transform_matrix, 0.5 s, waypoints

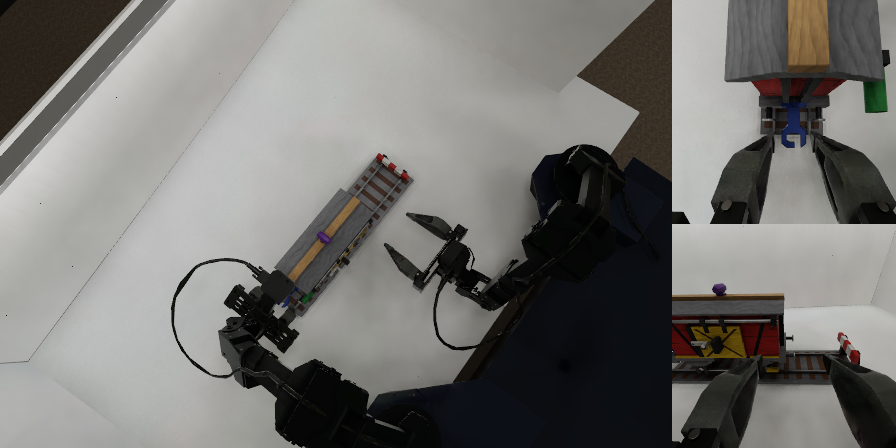R 218 -14 103, 99 -3 -10, -3 -100 -1, 69. L 332 235 59, -1 -50 -87, -100 4 0, 40. Camera 177 251 1280, 13 -17 -98, -80 -60 0
right matrix: 0.102 -0.028 0.994 0.218 -0.009 -1.000 -0.028 -0.014 0.995 -0.006 -0.103 0.103; gripper: 0.069
left matrix: -0.034 -0.999 -0.014 0.332 -0.866 0.037 -0.500 0.235 0.500 -0.005 -0.866 0.059; gripper: 0.040

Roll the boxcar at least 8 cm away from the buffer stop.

right matrix: 0.100 -0.040 0.994 0.219 -0.012 -0.999 -0.039 -0.014 0.995 -0.008 -0.101 0.103
left matrix: -0.035 -0.999 -0.014 0.331 -0.866 0.037 -0.499 0.247 0.499 -0.005 -0.866 0.080; gripper: 0.042
